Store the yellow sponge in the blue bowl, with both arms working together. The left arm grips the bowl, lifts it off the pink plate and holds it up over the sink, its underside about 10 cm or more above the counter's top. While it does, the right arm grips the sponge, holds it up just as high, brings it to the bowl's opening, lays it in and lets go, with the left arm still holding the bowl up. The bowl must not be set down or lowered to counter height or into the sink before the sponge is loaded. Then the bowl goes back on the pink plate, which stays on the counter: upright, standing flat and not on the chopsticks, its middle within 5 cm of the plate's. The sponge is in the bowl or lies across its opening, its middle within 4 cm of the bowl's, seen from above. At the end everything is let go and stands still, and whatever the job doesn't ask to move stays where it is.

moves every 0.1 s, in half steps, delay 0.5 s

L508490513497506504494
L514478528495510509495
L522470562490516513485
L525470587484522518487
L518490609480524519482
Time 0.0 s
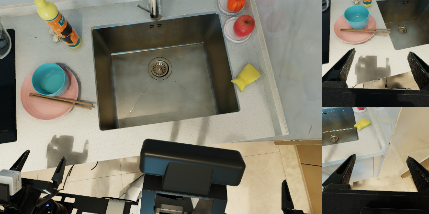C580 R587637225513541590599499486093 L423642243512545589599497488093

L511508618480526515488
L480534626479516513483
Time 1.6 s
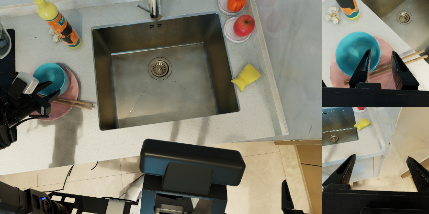C580 R587637225513541590599499486093 L416658294541562567582507444033

L498498502
hold
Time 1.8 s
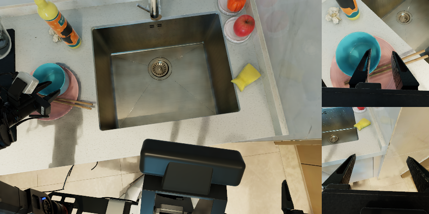C580 R587637225513541590599499486093 L415658294541562567582507443033

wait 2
L502512504
L507524507
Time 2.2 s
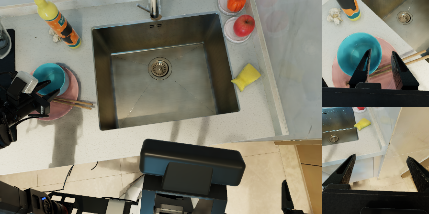C580 R587637225513541590599499486093 L415657295541561568582508443033

L511538507
L513544504496498497500
L510540503494498497500
L510534501
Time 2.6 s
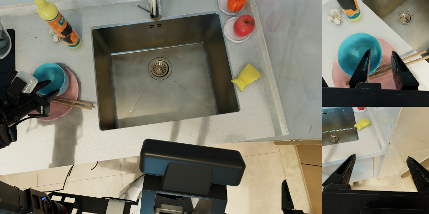C580 R587637225513541590599499486093 L415657295541561568582509443033

L508526501
L508522501
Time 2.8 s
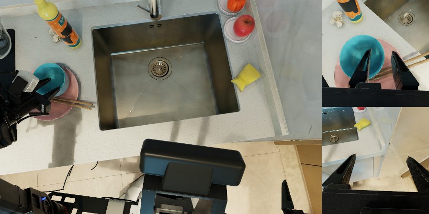C580 R587637225513541590599499486093 L415658297540560569582511443033

L508522501
L508520501
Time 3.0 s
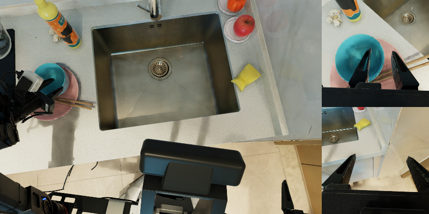C580 R587637225513541590599499486093 L416662297540560569582510444033

L508520499
L506518499
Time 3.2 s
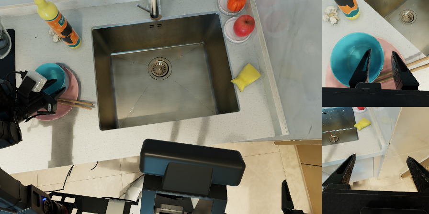C580 R587637225513541590599499486093 L416664298540561569582510444033

L506514497498500498467
L503508496498500498467
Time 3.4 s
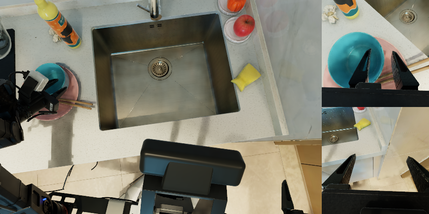C580 R587637225513541590599499486093 L417666299540561569582510444033

L503506496498500498482
L503504496498500500495
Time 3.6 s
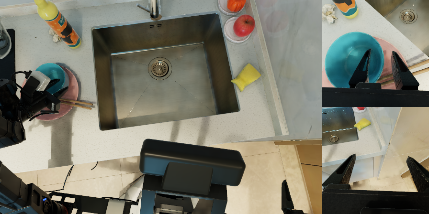C580 R587637225513541590599499486093 L417667299540561569582510444033

L504502498498500500495
L504502498498500498495
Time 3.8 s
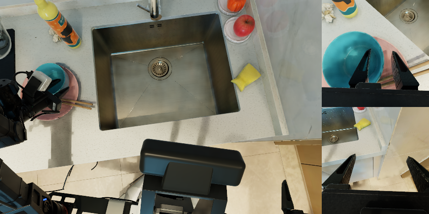C580 R587637225513541590599499486093 L418668299540561569582509444026

L504502498
hold
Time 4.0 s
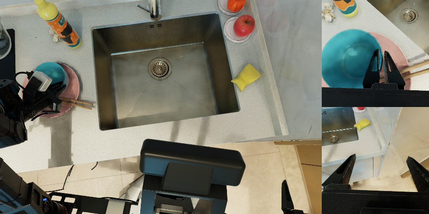C580 R587637225513541590599499486093 L417668299540561569582510444006

hold
hold
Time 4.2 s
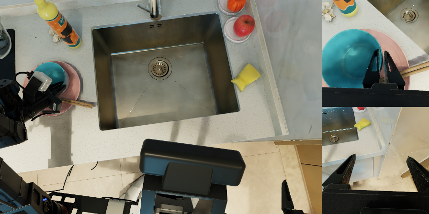C580 R587637225513541590599499486093 L417669299540561569582509444006

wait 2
R495486509494496503500 L501498504
R488472520489490507500 L501492508
R482448547479486513500 L502474514
R476432568472482516500 L500456518
R477436590468486518495 L510420519504512501495
R475446604466490518495 L519388522508522503495
